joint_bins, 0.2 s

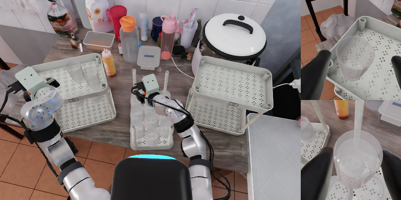R joints -80 -19 32 30 72 56 -25, 448 27 225, 75 43 -51, 45 -89 -8, 49. L joints -77 56 16 29 -78 80 77, 364 375 363, 62 62 -47, 71 -70 2, 67. Camera -4 6 907, 51 -1 -86, 1 -100 2

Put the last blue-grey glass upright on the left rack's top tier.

143 123 117 115 131 110 137 117 131 126 134 119 120 120 116 218
